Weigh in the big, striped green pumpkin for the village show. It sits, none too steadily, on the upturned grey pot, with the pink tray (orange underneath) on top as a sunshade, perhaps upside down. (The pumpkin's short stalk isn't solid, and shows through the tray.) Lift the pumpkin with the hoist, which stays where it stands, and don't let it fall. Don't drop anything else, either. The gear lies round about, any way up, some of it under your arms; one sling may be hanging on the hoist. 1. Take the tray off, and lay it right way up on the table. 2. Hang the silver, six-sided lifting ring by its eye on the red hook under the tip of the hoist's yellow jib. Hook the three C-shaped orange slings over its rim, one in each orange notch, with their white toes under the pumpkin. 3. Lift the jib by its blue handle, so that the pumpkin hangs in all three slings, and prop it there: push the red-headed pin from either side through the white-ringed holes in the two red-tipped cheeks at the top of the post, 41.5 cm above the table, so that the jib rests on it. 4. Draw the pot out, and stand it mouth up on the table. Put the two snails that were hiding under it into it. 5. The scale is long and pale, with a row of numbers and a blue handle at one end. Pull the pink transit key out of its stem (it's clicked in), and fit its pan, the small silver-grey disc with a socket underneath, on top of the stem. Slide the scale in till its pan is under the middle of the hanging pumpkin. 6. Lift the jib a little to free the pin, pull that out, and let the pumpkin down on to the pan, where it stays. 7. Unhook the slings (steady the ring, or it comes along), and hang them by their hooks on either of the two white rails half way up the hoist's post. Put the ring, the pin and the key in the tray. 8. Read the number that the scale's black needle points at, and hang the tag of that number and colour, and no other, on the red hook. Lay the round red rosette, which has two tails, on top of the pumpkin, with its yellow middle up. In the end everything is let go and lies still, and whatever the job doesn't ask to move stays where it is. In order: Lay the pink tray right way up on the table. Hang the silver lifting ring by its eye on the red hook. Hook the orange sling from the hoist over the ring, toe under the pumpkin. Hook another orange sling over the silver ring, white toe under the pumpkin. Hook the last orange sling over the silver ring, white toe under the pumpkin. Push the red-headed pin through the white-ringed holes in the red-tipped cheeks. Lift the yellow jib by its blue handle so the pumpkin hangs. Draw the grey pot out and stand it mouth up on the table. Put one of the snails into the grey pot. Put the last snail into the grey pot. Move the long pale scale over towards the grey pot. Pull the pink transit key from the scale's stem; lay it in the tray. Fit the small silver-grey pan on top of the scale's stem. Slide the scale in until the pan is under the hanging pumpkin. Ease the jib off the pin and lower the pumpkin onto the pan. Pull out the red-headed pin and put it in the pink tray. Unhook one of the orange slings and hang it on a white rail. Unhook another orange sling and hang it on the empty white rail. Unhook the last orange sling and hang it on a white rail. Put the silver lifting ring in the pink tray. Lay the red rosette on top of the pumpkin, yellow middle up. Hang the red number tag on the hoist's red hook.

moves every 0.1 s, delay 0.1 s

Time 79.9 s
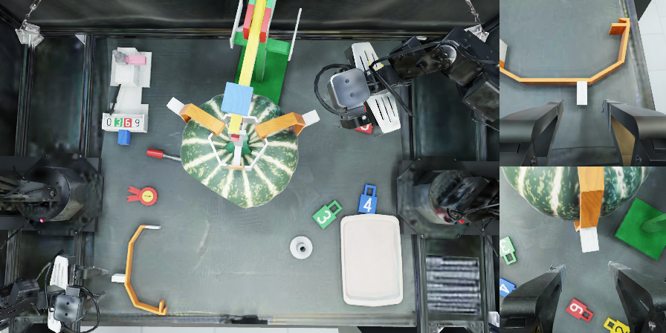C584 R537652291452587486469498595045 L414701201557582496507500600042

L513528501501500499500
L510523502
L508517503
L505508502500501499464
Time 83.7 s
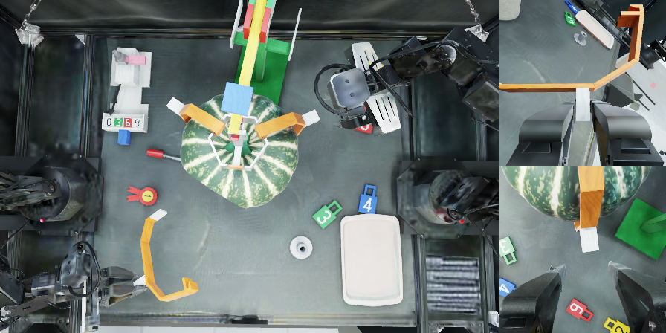C584 R537652291452587486469498595046 L444677206589546502469556577013

L559464506473479475490
L560465507472480475490
L557464515473480475490
L555464522473479475490
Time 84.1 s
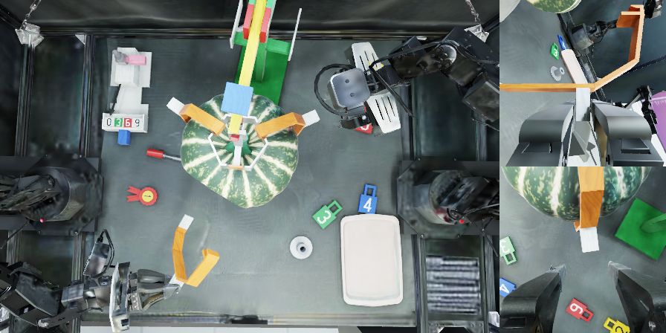C584 R537652291452587486469498595046 L467665209596520519474589537013

L548466532477480477490
L541469539481482479490
L527477542489488486490
L515485541496494492490
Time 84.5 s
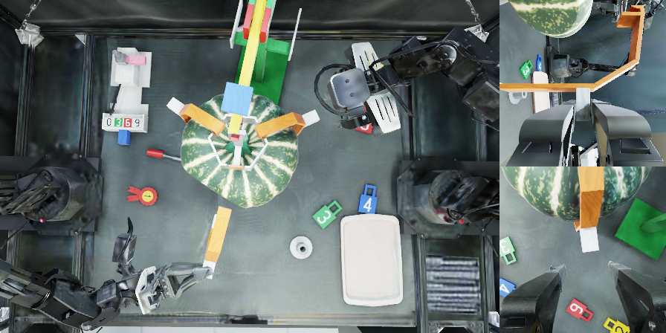C584 R537652291452587486469498595046 L483656220592504538493600505013

L509490537499498496490
L505493536
L503496522500501499490
L501501510501501501490
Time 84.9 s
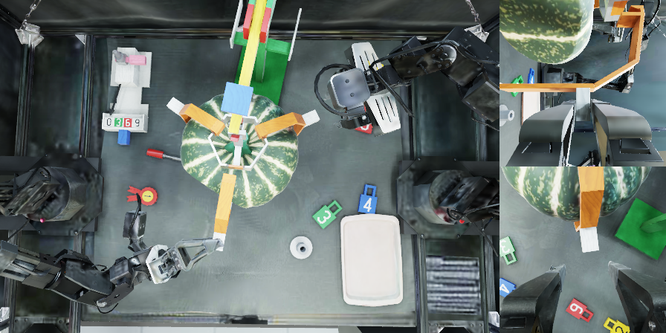C584 R537652291452587486469498595046 L487655232591502542497600501013

hold
L499497501
L499497501
L499495501
